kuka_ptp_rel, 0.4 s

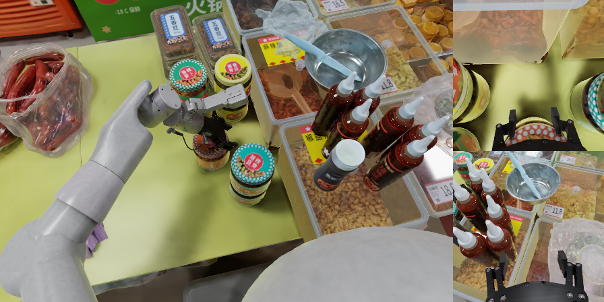R joints -65 45 105 -123 51 60 68, 260 -427 399, 76 31 -58, 38 -92 1, 71. L joints -64 22 72 -66 -24 31 -57, 498 -27 97, 3 -61 -79, -100 -6 1, 50. Camera 117 67 843, 41 -9 -91, -22 -98 0

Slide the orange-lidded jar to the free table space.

L: PTP_REL {A1 0.12, A2 3.16, A3 -0.12, A4 -1.67, A5 -0.10, A6 -0.40, A7 -1.10}
L: GRIP(49.6)
